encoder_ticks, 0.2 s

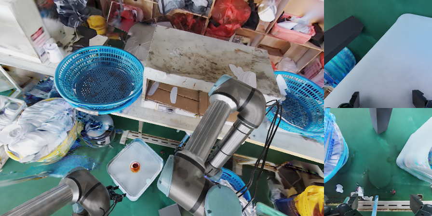R joints 38 -9 132 -213 -90 -22, 293 -469 590, 0 -1 -100, 50 86 -1, 87. L joints 34 48 63 -251 -113 -19, 243 -11 357, 7 -80 -59, 76 43 -49, 88. Camera 62 -60 1703, 48 -29 -83, -33 -93 13
2480,1945,3545,-374,1020,1801,87,2431,2591,2765,-805,762,1829,88

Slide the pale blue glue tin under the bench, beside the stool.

2480,1945,3545,-374,1020,1801,88,2379,2618,2709,-840,825,1753,88
